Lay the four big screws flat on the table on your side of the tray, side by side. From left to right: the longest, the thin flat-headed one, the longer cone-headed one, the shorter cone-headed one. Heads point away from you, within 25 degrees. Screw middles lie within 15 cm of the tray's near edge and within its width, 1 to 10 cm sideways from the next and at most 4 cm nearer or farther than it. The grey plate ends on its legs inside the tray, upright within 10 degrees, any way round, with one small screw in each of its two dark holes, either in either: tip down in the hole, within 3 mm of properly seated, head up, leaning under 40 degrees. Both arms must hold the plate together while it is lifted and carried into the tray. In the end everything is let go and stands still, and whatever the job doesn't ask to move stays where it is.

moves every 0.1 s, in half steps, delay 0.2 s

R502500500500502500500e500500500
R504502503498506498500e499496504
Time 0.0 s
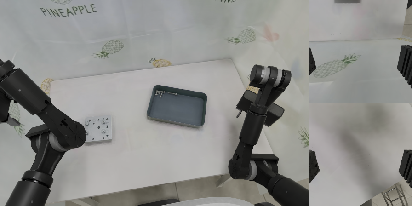C560 R598711348499600499581501441080e581703297 L395652326501600499515499401080e438649305

R508506501492514497500e497494506
R512508500489520496500e496492509
R516510499487526494500e494490511
R519512495484530489500e492490511
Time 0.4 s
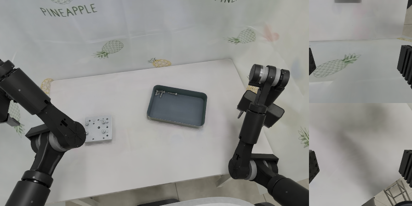C560 R600713347501600494574495433080e580702297 L395652326501600499515499401080e438649305

R519514493480534486500e492488513
R522514492478540484500e491486515
R524514488475542479500e491484517
R523512486474542477500e489482518
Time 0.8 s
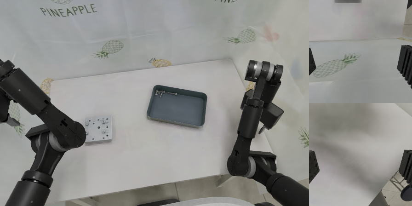C560 R605716344508597477550477417080e579700300 L395652326501600499515499401080e438649305

R523508484473544471500e488480520
R519504483471544466500e488478520
R519498483471542460500e488478520
R519494483471538456500e488476520
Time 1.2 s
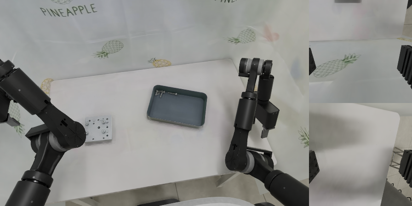C560 R611718339517587453510451413080e577696303 L395652326501600499515499401080e438649305

R514488488472532452500e486476520
R512482492473526446500e486474520
R510474500476520441500e486474520
R505470509478512439500e488472522
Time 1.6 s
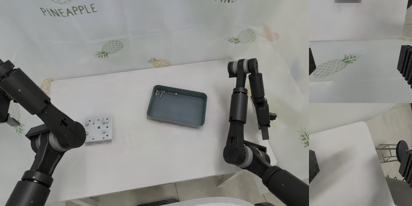C560 R615716335531564430465439429080e574692307 L395652326501600499515499401080e438649305

R500466520484504440500e488472522
R497462530489496437500e486470520
R491462539493486438500e486470520
R483462550499478439500e487470518
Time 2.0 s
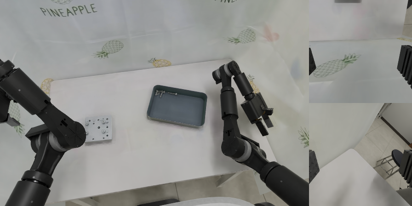C560 R616708338552533421433458439080e572686311 L395652326501600499515499401080e438649305

R477462561507470440500e488470520
R467464569512462445500e489470518
R456464575517458452500e489468518
R447466580524452458500e491468519
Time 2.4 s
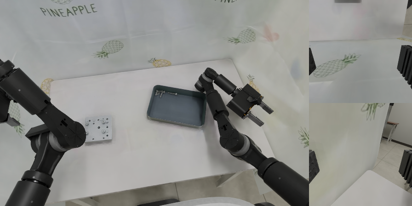C560 R611699352579502439439498421080e569680315 L395652326501600499515499401080e438649305

R437466582531448463500e489470516
R427468580536446470500e491468517
R419466577539444476500e489470514
R410464571542444483500e490474510
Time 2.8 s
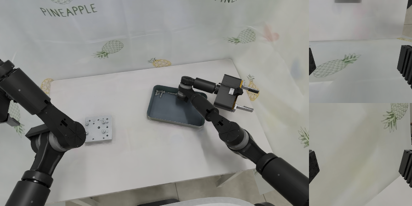C560 R597692369595488473478534409080e567674318 L395652326501600499515499401080e438649305

R405464564542444491500e490474510
R399460555545444496500e494476511
R400458547544446504500e494480509
R402460535541450509500e494478509
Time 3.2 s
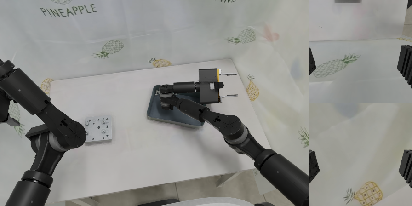C560 R579685381598483505515561422080e565669320 L395652326501600499515499401080e438649305

R408458528541454511500e492478509
R411454521540458513500e491478506
R418454514536462515500e493480507
R427456509532466514500e495482507
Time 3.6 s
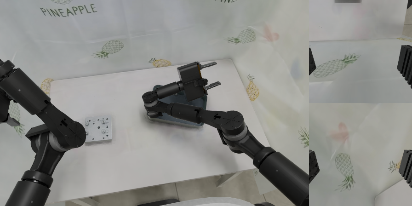C560 R557676387591484537532585459080e564665322 L395652326501600499515499401080e438649305

R436460505528470515500e497486506
R447464501524474514500e497488506
R460470499518480511500e497490504
R471476501513488506500e497492504
